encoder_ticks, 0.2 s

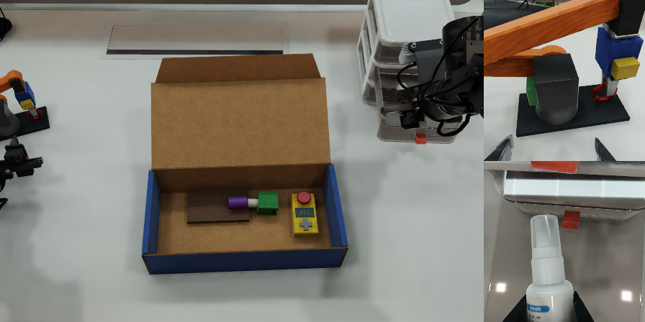R joints 0 124 103 -37 -5 -8, 548 -295 76, 52 7 -85, 13 -99 0, 29. L joints 13 121 50 56 2 1, 511 412 39, 94 19 -29, 20 -98 0, 57. Camera 11 -7 698, 58 0 -82, 0 -100 0
2047,3461,3224,1628,1992,1957,29,2195,3420,2615,2687,2066,2054,57

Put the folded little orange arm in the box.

2046,3459,3224,1629,1988,1956,14,2195,3420,2615,2687,2066,2054,58
